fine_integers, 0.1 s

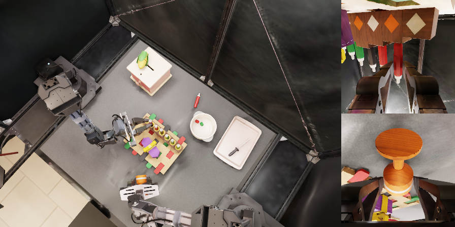R -119 -48 38, 35 36 -87, -71 70 0, 45. L 84 69 93, 84 -54 -1, 54 84 0, 13. Camera -63 -174 1107, 22 18 -96, 61 -79 -1
-11862,-4769,3810,-10205,24435,2759,4478,8416,6874,9293,4528,15293,-4454,1332

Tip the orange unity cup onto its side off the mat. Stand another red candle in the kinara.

-11638,-4733,3420,-10164,24445,2749,0,8476,6893,9111,4532,15291,-4454,0
